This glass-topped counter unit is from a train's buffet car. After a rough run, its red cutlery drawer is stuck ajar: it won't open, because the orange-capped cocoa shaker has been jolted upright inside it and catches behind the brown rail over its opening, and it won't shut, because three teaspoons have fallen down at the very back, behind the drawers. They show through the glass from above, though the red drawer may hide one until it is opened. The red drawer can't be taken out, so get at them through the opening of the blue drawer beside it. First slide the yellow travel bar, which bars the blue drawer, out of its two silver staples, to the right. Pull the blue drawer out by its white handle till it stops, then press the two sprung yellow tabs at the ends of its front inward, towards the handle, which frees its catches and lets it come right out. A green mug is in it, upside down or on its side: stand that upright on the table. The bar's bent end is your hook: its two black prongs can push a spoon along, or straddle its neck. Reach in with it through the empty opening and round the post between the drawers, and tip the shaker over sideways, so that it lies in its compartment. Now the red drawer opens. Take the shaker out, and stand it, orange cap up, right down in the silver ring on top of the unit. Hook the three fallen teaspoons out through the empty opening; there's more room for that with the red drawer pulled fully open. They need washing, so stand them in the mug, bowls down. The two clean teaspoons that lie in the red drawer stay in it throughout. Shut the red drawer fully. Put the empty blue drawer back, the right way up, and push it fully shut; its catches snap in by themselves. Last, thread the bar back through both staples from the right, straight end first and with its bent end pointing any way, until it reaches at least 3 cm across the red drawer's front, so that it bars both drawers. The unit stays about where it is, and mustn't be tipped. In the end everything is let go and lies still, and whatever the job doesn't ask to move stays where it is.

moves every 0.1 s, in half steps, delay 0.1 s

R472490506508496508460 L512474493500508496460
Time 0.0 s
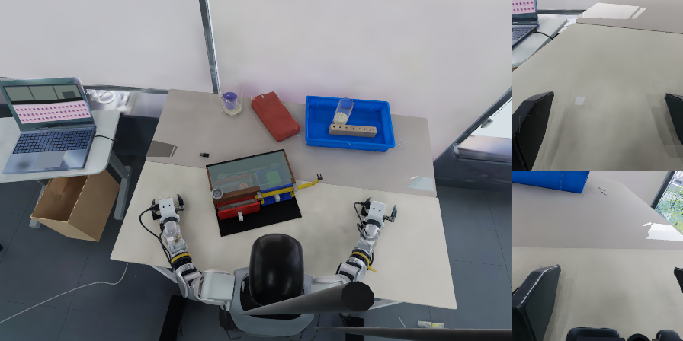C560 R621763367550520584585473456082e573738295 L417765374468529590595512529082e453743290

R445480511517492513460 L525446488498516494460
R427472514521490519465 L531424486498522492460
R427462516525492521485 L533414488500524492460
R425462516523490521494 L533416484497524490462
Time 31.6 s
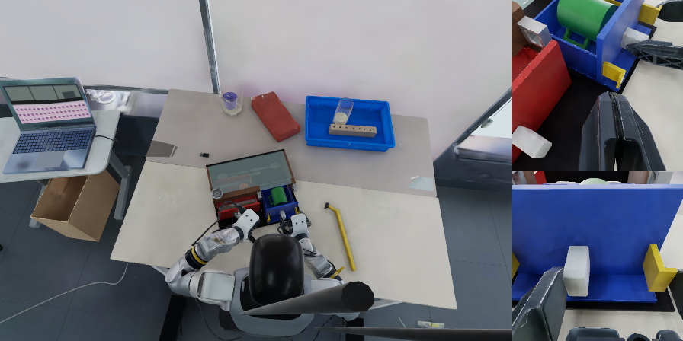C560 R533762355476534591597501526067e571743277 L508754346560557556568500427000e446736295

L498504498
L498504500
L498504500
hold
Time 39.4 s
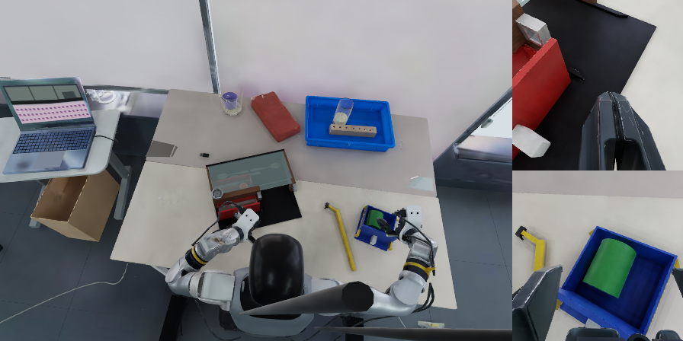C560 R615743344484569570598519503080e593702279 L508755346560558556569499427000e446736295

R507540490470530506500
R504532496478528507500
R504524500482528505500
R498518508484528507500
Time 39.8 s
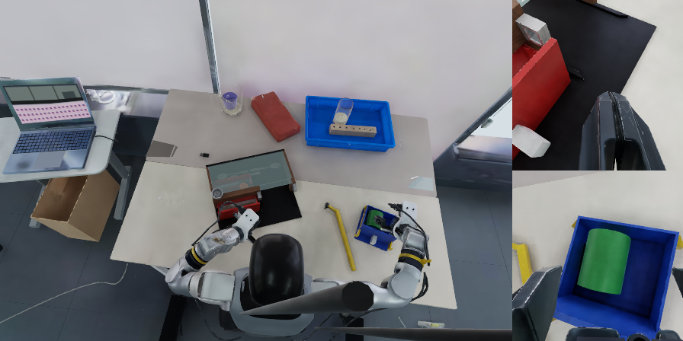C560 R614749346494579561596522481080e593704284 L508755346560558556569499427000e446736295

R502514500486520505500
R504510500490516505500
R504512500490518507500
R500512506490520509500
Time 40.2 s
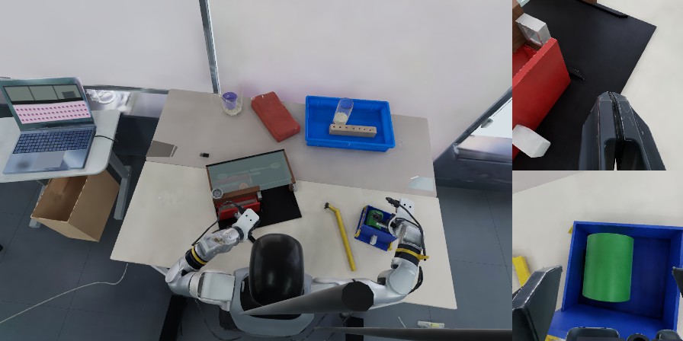C560 R614751347497582557593523471080e593706287 L508755346560558556569499427000e446736295

R500512506490520507500
R500512502490518507500
R502508498492512504500
R502500498496508502500
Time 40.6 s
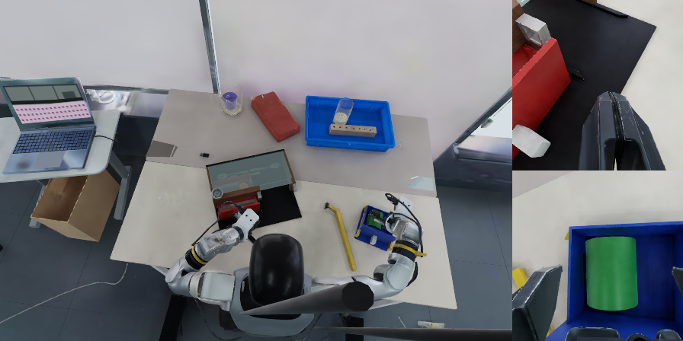C560 R613753348500585553589525461080e592708290 L508755346560558556569499427000e446736295

hold
hold
hold
hold
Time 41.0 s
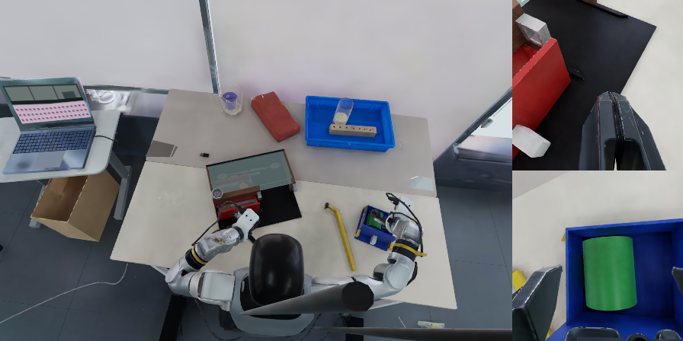C560 R614753348501585552588524459080e592708291 L508755346560558556569499427000e446736295

hold
hold
hold
hold
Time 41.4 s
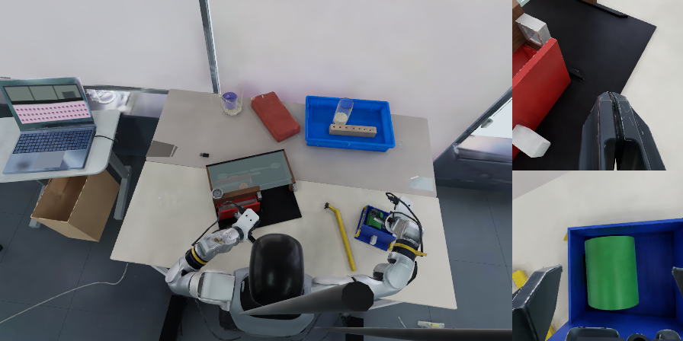C560 R613753348501585552588525459080e592708291 L508755346560558556569499427000e446736295

R500508502500496502477
R496518506500492504477
R498526506500492502487
R500532502498492500500
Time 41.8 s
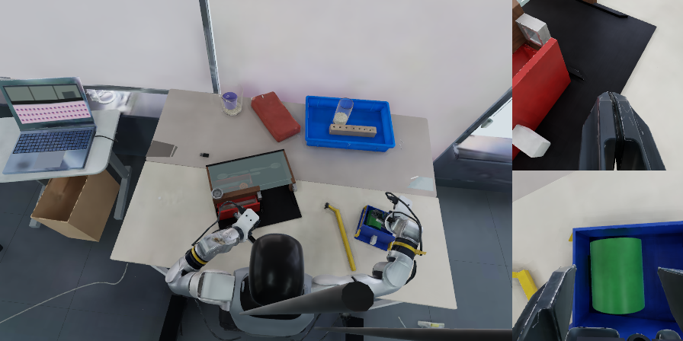C560 R612755350496585553588528462058e591708293 L508755346560558556569499427000e446736295

R502528504500494500500
R502528508
R502526508
R504522508
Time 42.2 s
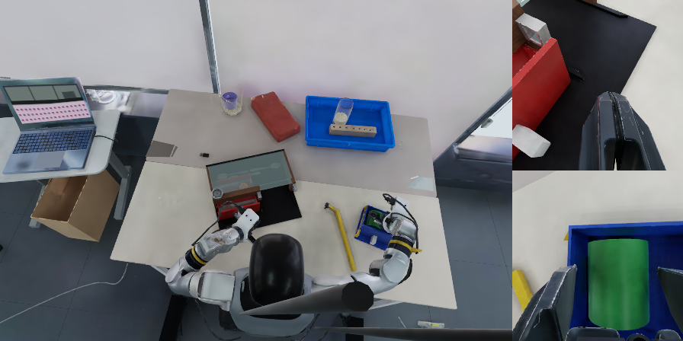C560 R612759351494584553589529464058e590710295 L508755346560558556569499427000e446736295

R504518506
R504518506
R502518506
R502518506
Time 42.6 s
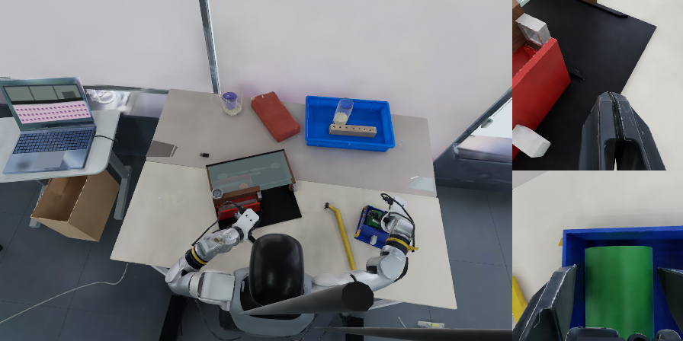C560 R612762352494584553589529464058e589712297 L508755346560558556569499427000e446736295

R502514504
R504510500
R502506500
hold
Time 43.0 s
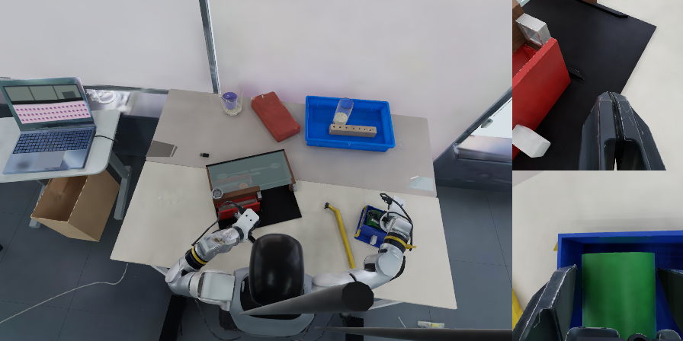C560 R612763353494584553588529463058e588712299 L508755346560558556569499427000e446736295

hold
hold
R500502500498498498491 L510492503516506503540
R500500500498498498491 L518484507532512506540
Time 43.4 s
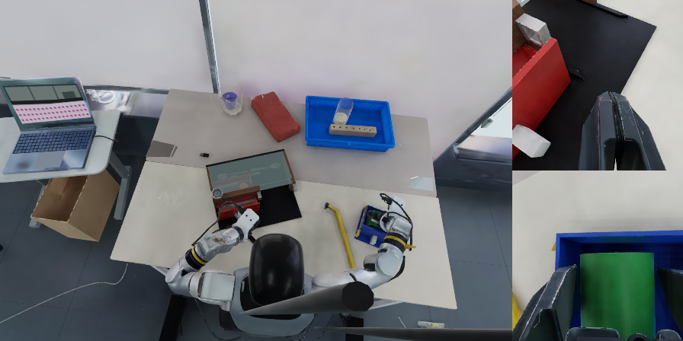C560 R612764353495585553589528464054e588712299 L508755346560557556568501427010e446736294

R500500498498500498482 L527476510544516505540
R500502498500500500482 L531474510546516503540
R504478496500500500482 L533472510548514503528
R508454494500500500491 L531474510548512505514
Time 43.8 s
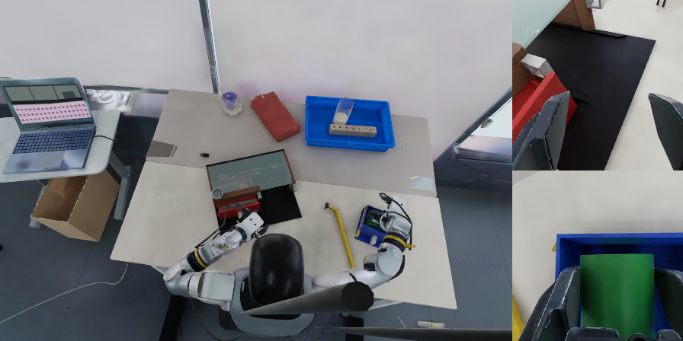C560 R612763353495585553589527464050e588712299 L512751348563545563562519424063e445735294

R508428494500500500491 L525478511545510509500
R502412502502498502491 L521478511541508510500
R498418500 L517482509535504508500
R478434507502494508490 L515482511535502508500
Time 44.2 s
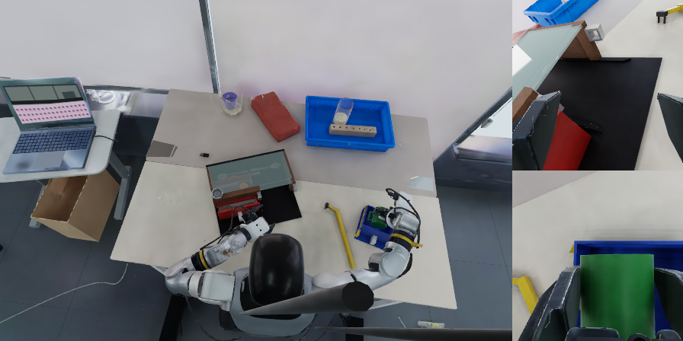C560 R614751353495584553589528464050e590706298 L516748350565532569557540428071e445735295

R463444514505492512490 L515482511537502510500
R459456520507490512490 L515482509531502508500
R449472527509488516490 L515482509531502508500
R438486536513484519490 L517480509533502508500
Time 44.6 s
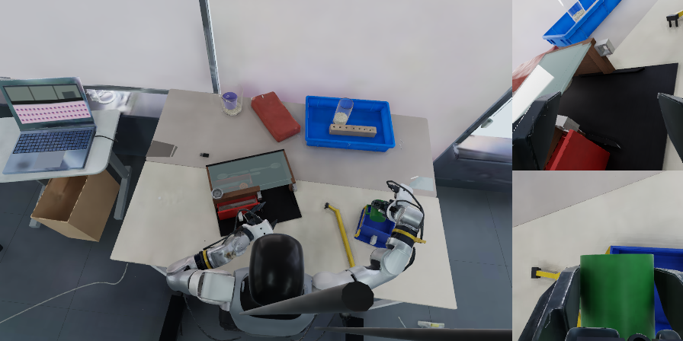C560 R608743356488583555589534469050e589702300 L517746352564522573553556437071e446735297

R430492542515482523490 L517482509533502510500
R422488545516480525490 L517482509533502510500
R422486543516482525490 L515480509533500510500
R426486540513484523490 L515480509533500508500
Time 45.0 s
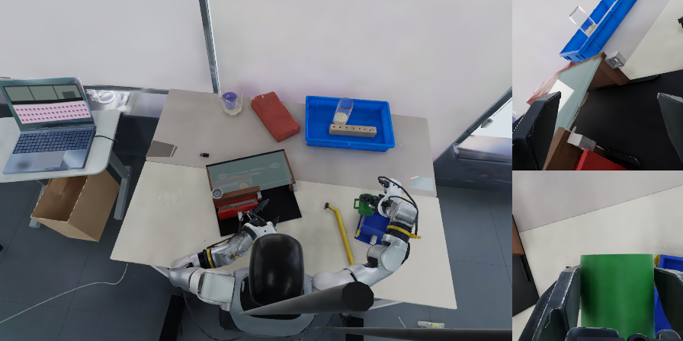C560 R597742361472577558587546480050e588704302 L520743354564513576549570447071e447735299

R424482537514484525490 L515480509533502508500
R418480535514482525490 L517480509535502510500
R422478531514482527490 L516480507533502508500
R420474531514480527490 L516480507533502508500
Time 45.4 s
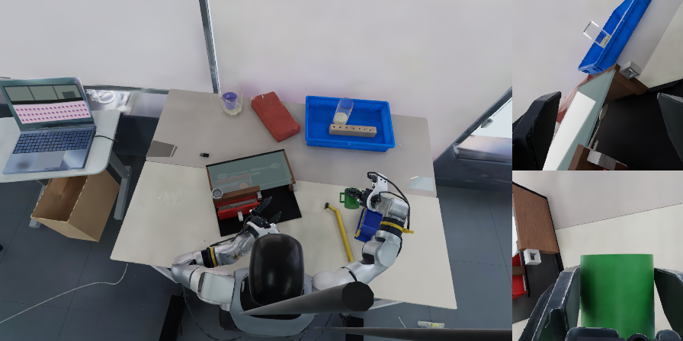C560 R583741367455568558580560492050e586707306 L522740356564501577543582463071e449735302

R416472529514480527490 L515480509535502510500
R423476525512482525490 L515480509533500508500
R421470523512482527490 L516480507535500508500
R417464521514482527490 L517478509535502508500
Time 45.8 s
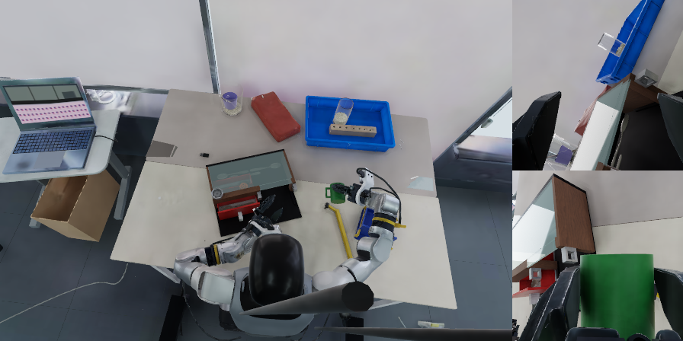C560 R572739371442559556572569502050e583708309 L524738358564492576539589476071e451735305

R421464519512482527490 L516478507535502510500
R421460515512482527490 L516480507535502510500
R417458513512480529490 L516478507535502510500
R424460510510482527490 L515480509533502508500
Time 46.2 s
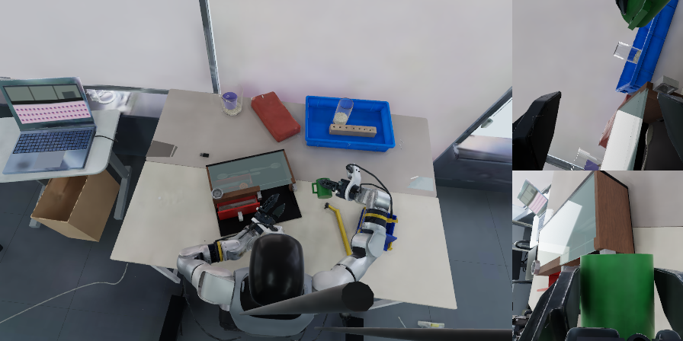C560 R559736374429547552561579512050e580710312 L526735359565482574533594493071e453735307

R422454509512480529490 L514478507535502508500
R424452506512482529490 L516480507535500508500
R428456504510482527490 L514480507533500508500
R452462503509488519490 L510484505522500505500
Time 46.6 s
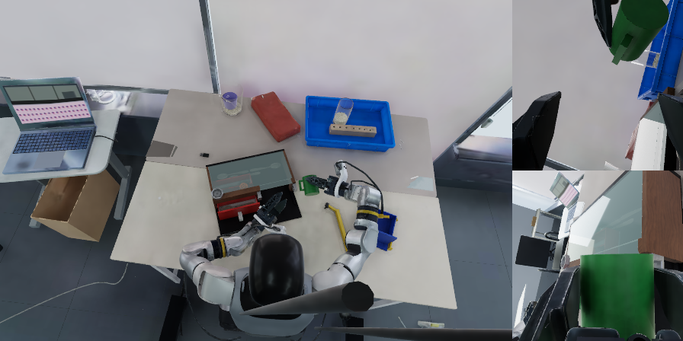C560 R547732375418534546547586520050e577711315 L528733361567473569528595510071e455734310

R458464502507490516490 L506484506518500503500
R462466500507490516490 L510484503518502503500
R458466500507488516490 L510482503518502503500
R464468500507490516490 L508484504516502503500
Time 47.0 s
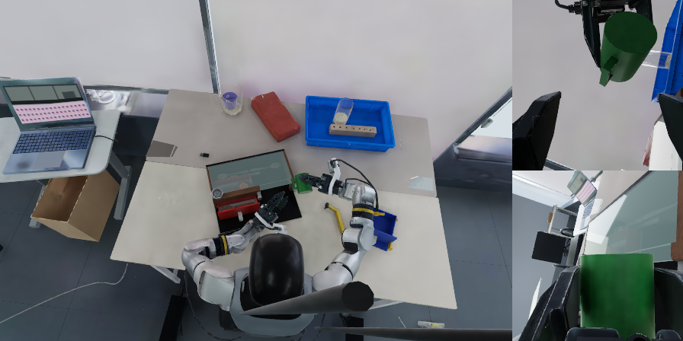C560 R541729375413527542539589524050e575712317 L529731362568468566525595520071e456734312

R470472500505492514490 L508486502514500501500
R474474502505494512490 L508486502512500499500
R476474501505494512490 L506486504512500499500
R474472502507492512490 L506486504512500501500
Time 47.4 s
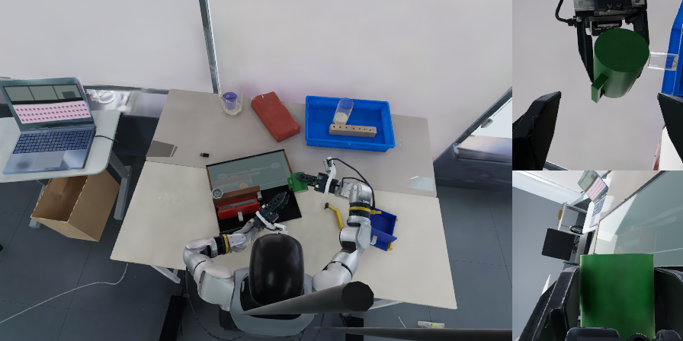C560 R538727375411523539534590526050e573712318 L530731362569466564524594525071e457734313

R474472500507492512490 L506486504512502501500
R480478501506494508490 L506486502510502499500
R486482501504496506490 L504486502506502500500
R488482501504498504490 L504488500
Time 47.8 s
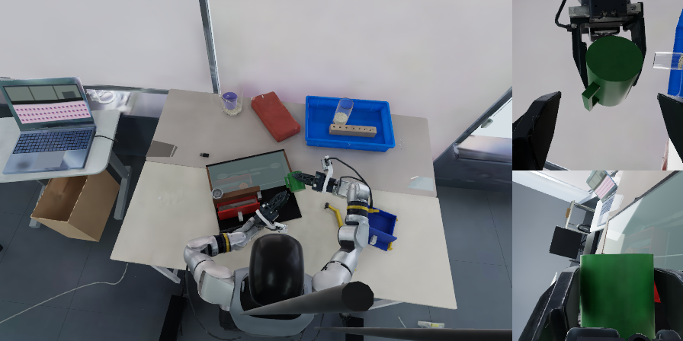C560 R535726375409518537530591528050e572712319 L531730363569464562522593529071e458734313

R490484501 L504488500
R490482499504496504490 L504488500
R490482499504496506490 L504488500
R492486498504498504490 L504490500
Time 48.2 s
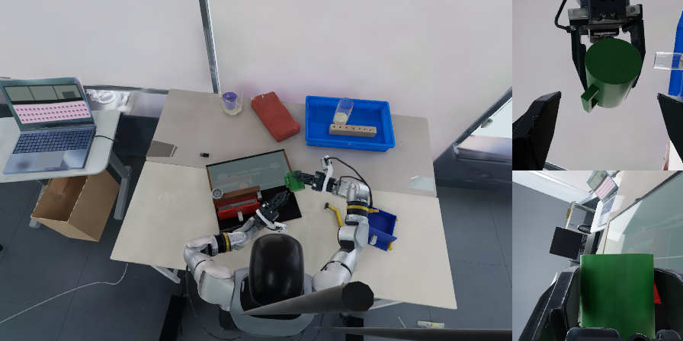C560 R535724375409517537529591529050e572712319 L531730363570464562522593529071e458734314

R496494500 L502492500
R496494500 L502494500
hold
hold
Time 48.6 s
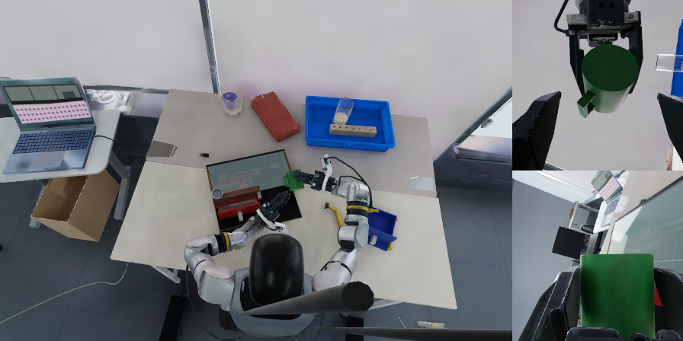C560 R534724375409516537528591530050e573713318 L531729362570463561523593530071e457733314

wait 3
R498498498514506501490 L488498493488502495500
R496498494528514502490 L477496485473504492500
R492488492542520502490 L469494482461506488500
R490472495548522501490 L471492482457508488500
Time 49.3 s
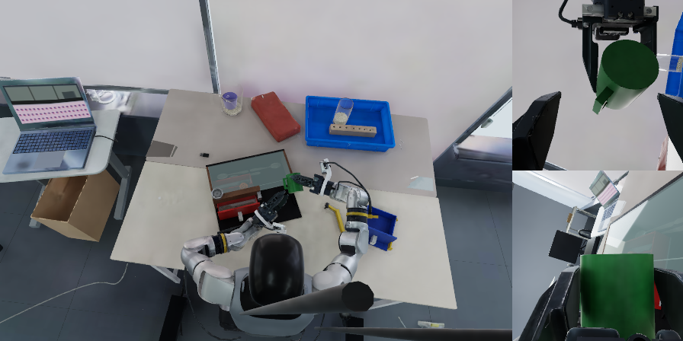C560 R534727373411513544531588536050e574720313 L528728361570468564526595519071e454732312

R490468497550522499490 L475490481457510488500
R492474496548522499490 L477490483457510488500
R494480496548522495490 L479488485457508488500
R496486496548524493490 L479486487455508489500
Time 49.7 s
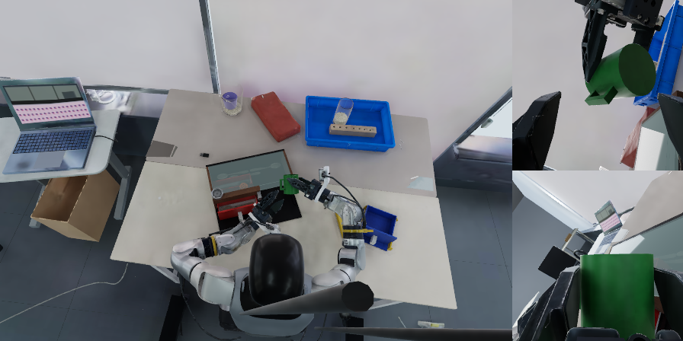C560 R531724372417499556536576554050e574731305 L524726358571480567532594494071e447729309

R496490496545524489490 L481486491455508491500
R496490494545524489490 L484486493455506491500
R496490492545524487490 L486488495455506491500
R491494490543522485490 L484490497455504493500
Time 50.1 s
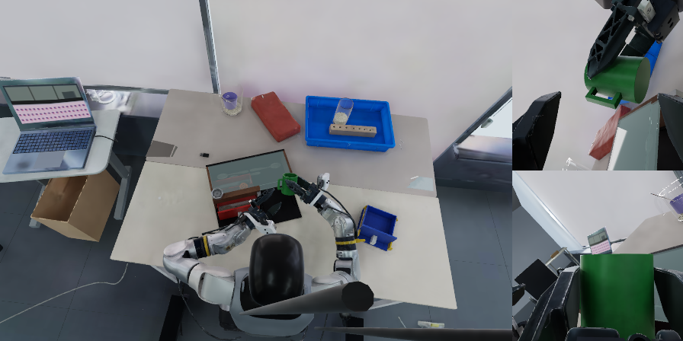C560 R530723371426487566547559565050e571738299 L522723356574492567537588470071e443725307

R491494490543522483490 L484492499455504493500
R489496489543522481490 L484492501453504493500
R489498489543522479490 L484494501453502493500
R487498487543522479490 L484494503454502495500e494488500
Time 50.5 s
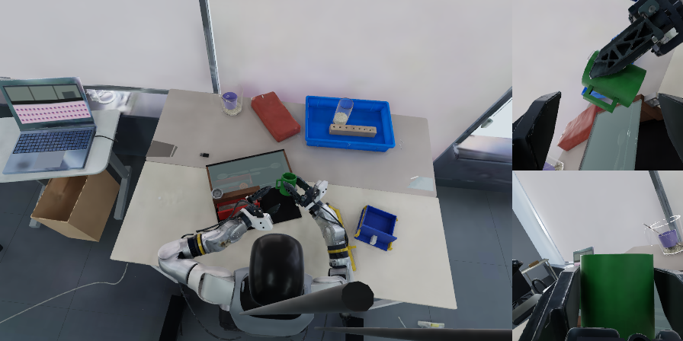C560 R529722370432477570558542570050e568742295 L520721356576504565539577450071e441722307

R487500485541522478490 L486492505456500495500
R487502485539522478490 L484492507456500495500
R487504485539522476490 L486494507454500495500
R487506487537522474490 L486496507454500495500
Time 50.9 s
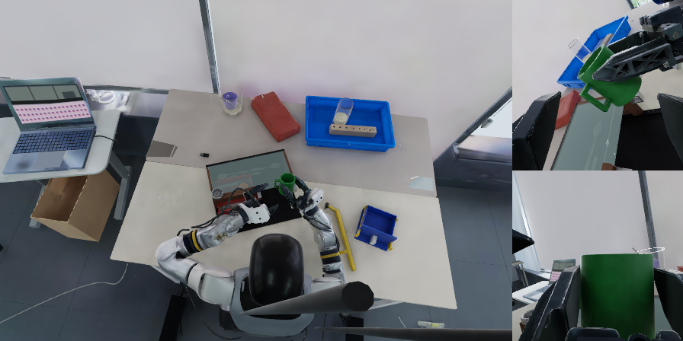C560 R528721368439467572571518568050e564745292 L518719356577517561540561432071e441720308

R485506487534522472490 L485500513454496497500
R483506485534522472490 L487502517452496497500
R483508483532522472490 L491506519452496495500
R483508483532520472490 L495508520452496495500
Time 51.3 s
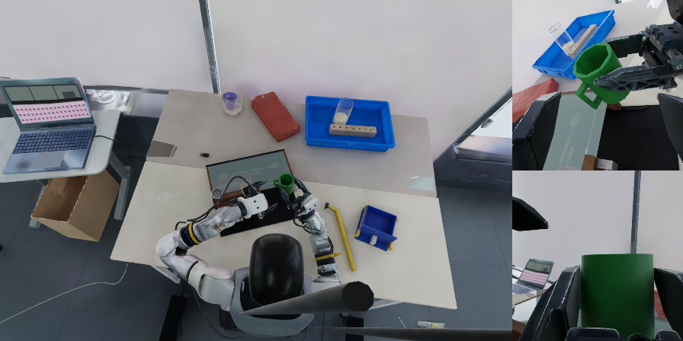C560 R527721367444460573581494559050e561746291 L518717357578530555541542419071e442716312

R483508487521514479490 L495510516466496496500
R483508487521512479490 L495508516464496496500
R481506485525516475490 L495508516460496494500
R481508483528518468490 L499504518454496495500
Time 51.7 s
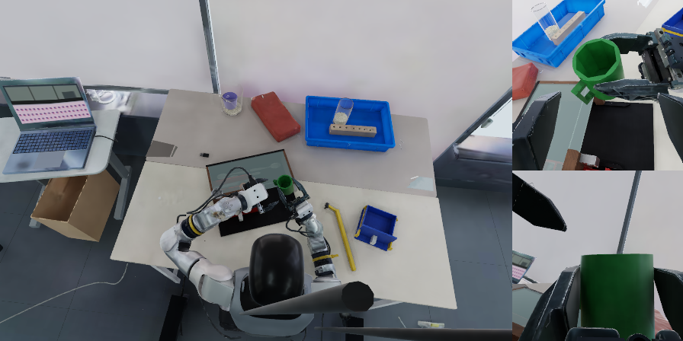C560 R526721365447456572585476548050e559747290 L518718358579538548542524412071e445714316

R479506481528520466490 L499508516452496495500
R483508485519512477490 L497510510466496496500
R487508491509506487490 L494514506480498499500
R490506493 L494508502492498500500
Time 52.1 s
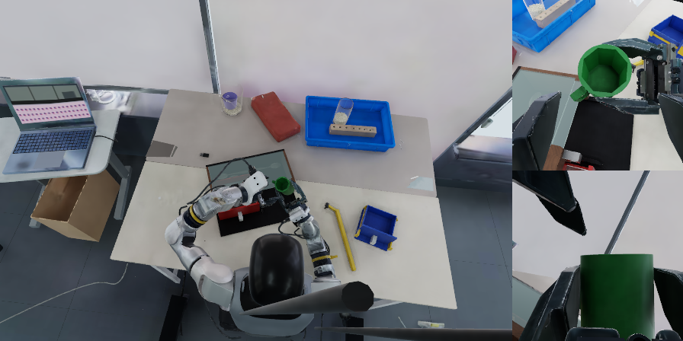C560 R524721364447454571584457534050e558747290 L519717360580545540543504410071e448712320

R490506495 L494506504
R490506495 L494504504
R492506494 L494502504
R492506494 L496502504
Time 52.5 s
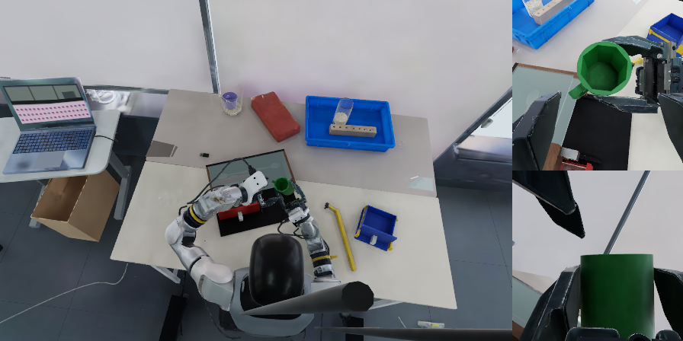C560 R524722364447454571583456533050e558747290 L518718360580546539543502410071e448712320

R494504494 L498502502
R496502496
hold
hold
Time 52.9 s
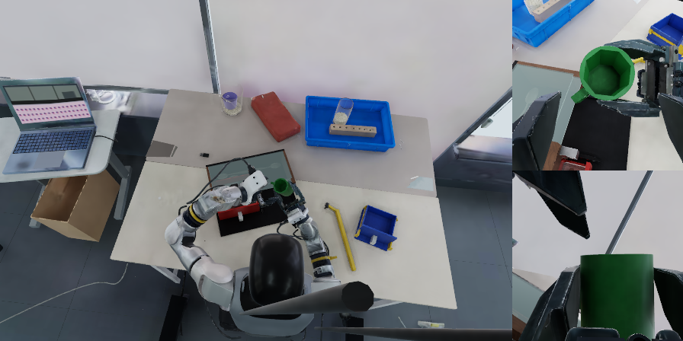C560 R523722363446454571583456534050e558747289 L518718360579547539543501410071e448712320

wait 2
L510506505
L521514511
L527518516
L525516517
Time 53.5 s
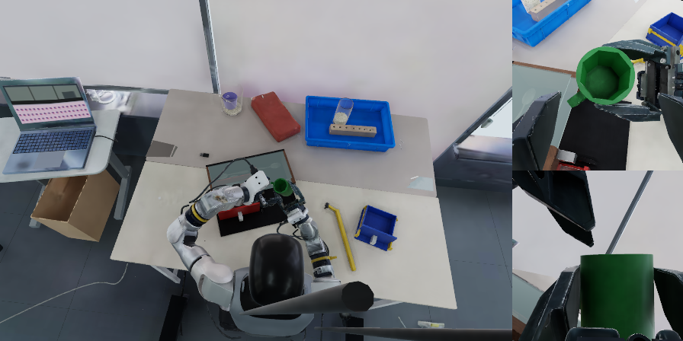C560 R523722363446454571583456534050e558747289 L520720361580547538543501410071e449712321

L523512515502500498500
L515506509
L512504507
L512504505
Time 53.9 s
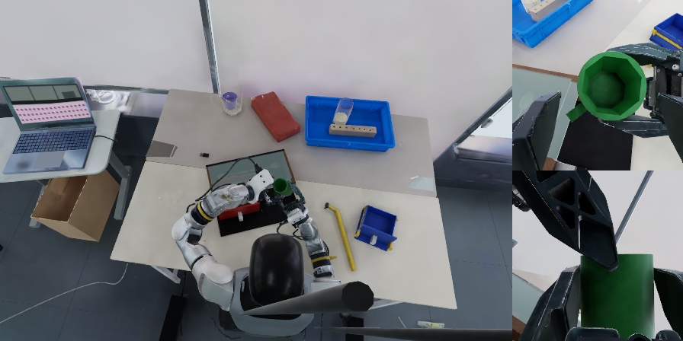C560 R523722363446454571583456534050e558747289 L523722363579547539544500410071e452714323

L516504505
L516504507
L516504507
L510502505
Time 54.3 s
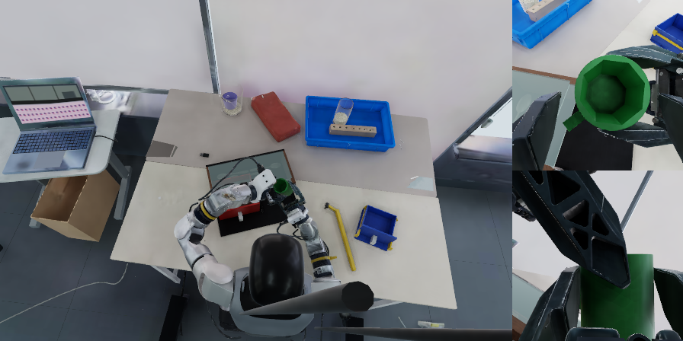C560 R523722363446454571583456534050e558747289 L526724364580547539544500410071e454715324

L506498502
L506496500
L506496500
L506496498
L504494500
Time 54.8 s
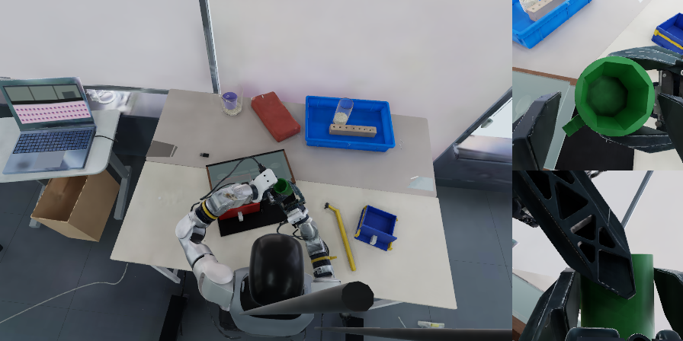C560 R523722363446454571583456534050e558747289 L526724365579547539544500410071e454715324

L504496500
L502496500
hold
hold
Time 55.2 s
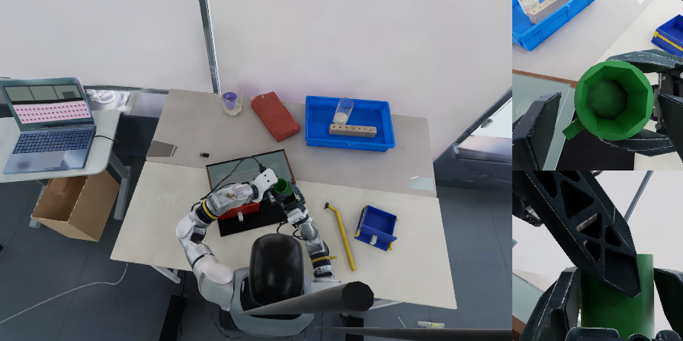C560 R523722363446454571583456534050e558747289 L526724365580546539544501410071e454715324

hold
L500500498500500500491
L500500500500500500491
L500500500500500500482
L500500500500500500482
L500500500500500500482
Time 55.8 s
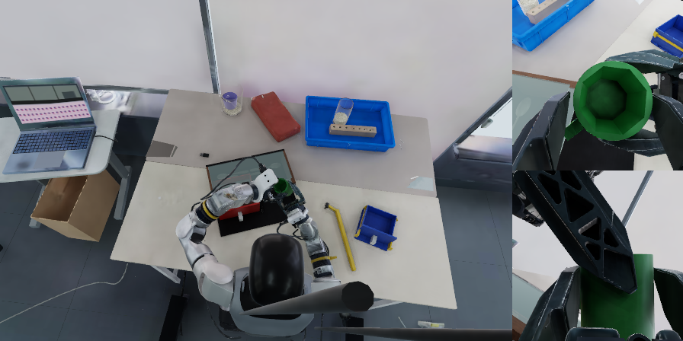C560 R523722363446454571583456534050e558747289 L526724365580546539544501410054e454715324

L500500498500500500482
L500500498500500500491
L500500500500500500491
L500500500500500500491
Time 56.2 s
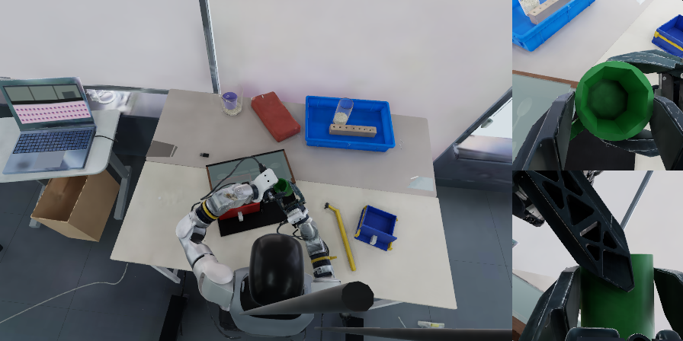C560 R523722363447454571583456534050e558747289 L526724365580546539544501410050e454715324

hold
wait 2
R500502502498500500516
R500502502500500500516
R500500500500500500512
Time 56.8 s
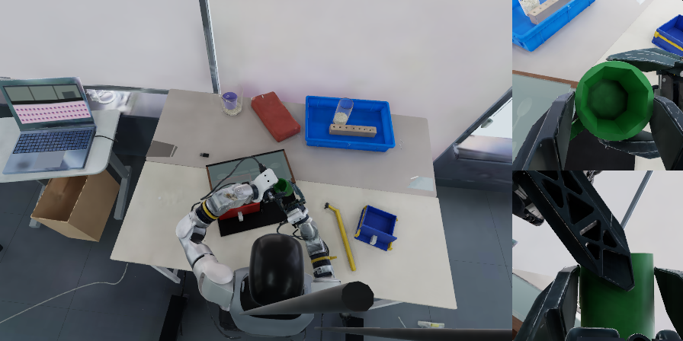C560 R523722363447454571583456534058e558747289 L526724365580546539544501410050e454715324

hold
R515512481
R528526462
R547530451496502500500
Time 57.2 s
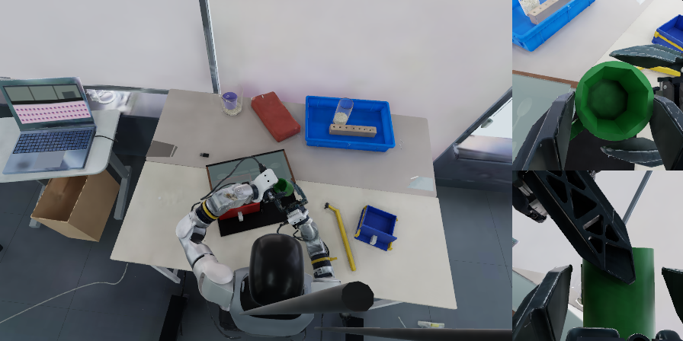C560 R524725360446456572583456534064e559747286 L526724365580546539544501410050e454715324

R561526454490504503500
R548514471492504502500
R549506483488506505500 L470500506496490502490
R556508491482510505500 L441500512494482506490
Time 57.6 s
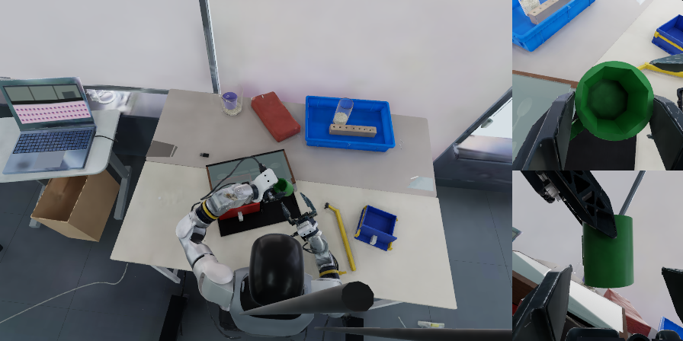C560 R532729354448459575584458535064e564746277 L525724365579546540545501411050e453714323

R570516490474514504500 L421498517492476508490
R570516490472514506500 L421496515492476508490
R569518488472514506500 L419498517490474507490
R569518486474514508500 L419498515490472507490
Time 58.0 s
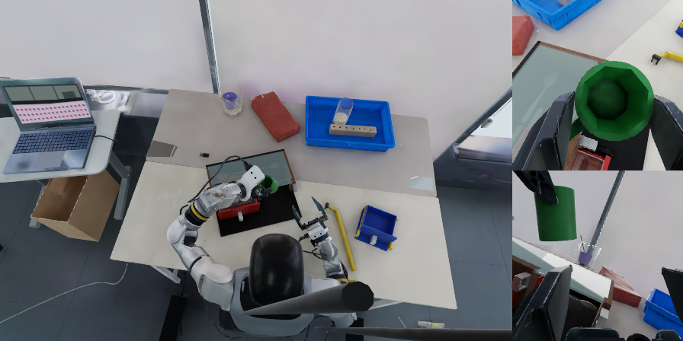C560 R542732352454470584587464535064e568744271 L512724368570552548556500417050e448712320

R569522482474512508500 L417498517490472507490
R569524478472512508500 L415498519488472507490
R567526476472512506500 L415498519488472507490
R564528472472512508500 L415500519488472505490
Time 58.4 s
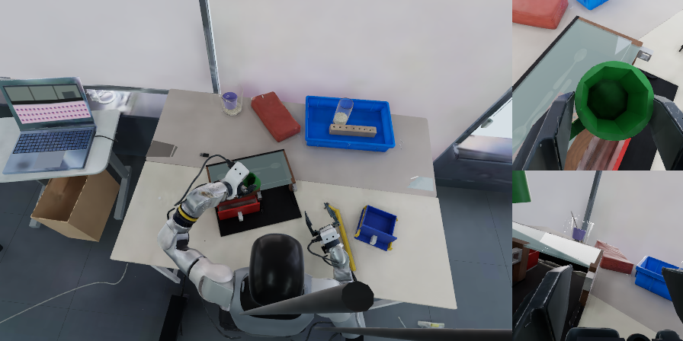C560 R553737349461483591590474534064e571740264 L498723371559558556569499428050e443709316

R564530468472512508500 L413500519488472505490
R564532466472510508500 L413500517488472505490
R562528464474510508500 L411500517486472505490
R562528462474510508500 L411498519488472503490
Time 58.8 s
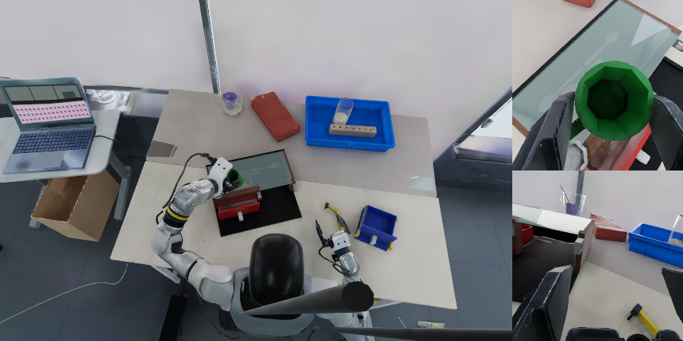C560 R562743343466498594593484533064e574735257 L484724374548564560580498440050e440706313

R562530458472510508500 L409500521488470503490
R560526456473510510500 L409508517486470505490
R559524452471510510500 L409510517486470505490
R559522450473510512500 L407514515486472505490
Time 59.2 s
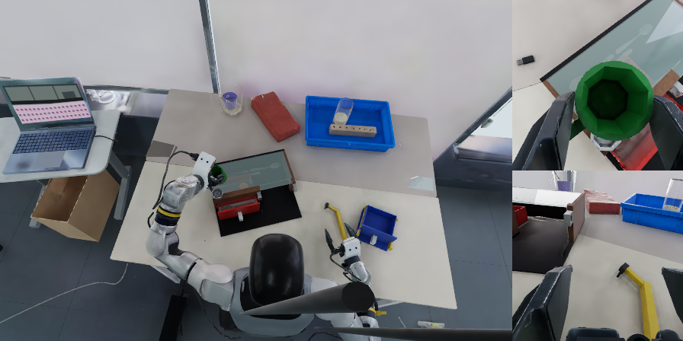C560 R571748336471511595595495530064e576729252 L469723377537568563588495453050e439702311

R555518449473510512500 L411530515486476507490e496480492
R553518449475510512500 L417544513486480507490
R551520449473510512500 L421552513486482507490
R547524449475510514500 L434562508490488507490
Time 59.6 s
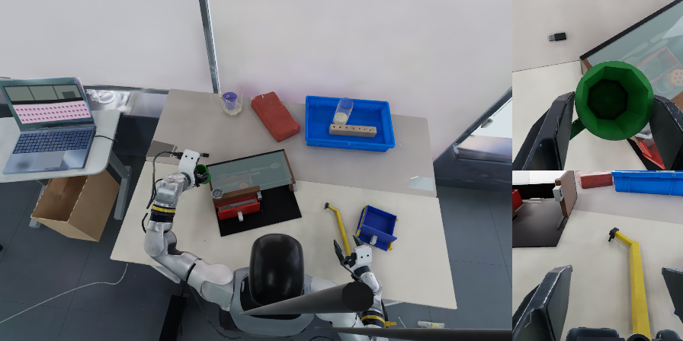C560 R578752326473526593596509525064e577721246 L454729380527575561594494466050e438700310

R545528449473510514500 L442570505492492508490
R543530449473508514500 L454578505492498508490
R543532447473508514500 L456576507494500508490
R541532448475508516500 L460574504494502508490
